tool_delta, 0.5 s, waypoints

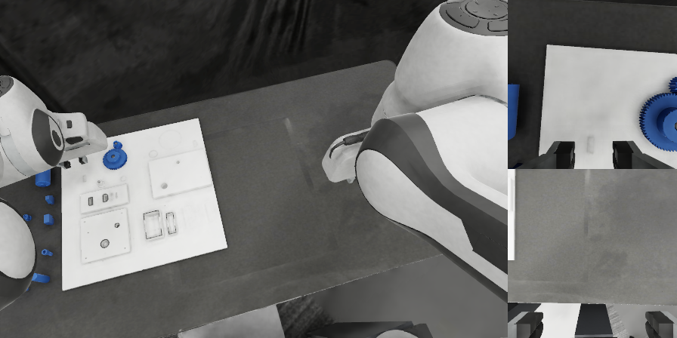R 199 474 228, 2 100 -3, 96 -1 29, 77. L -455 727 368, 0 100 0, 94 0 33, 27. Camera 790, -1 90 43, 100 1 0

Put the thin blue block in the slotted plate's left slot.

R500500500500500500501 L447412507499500508496
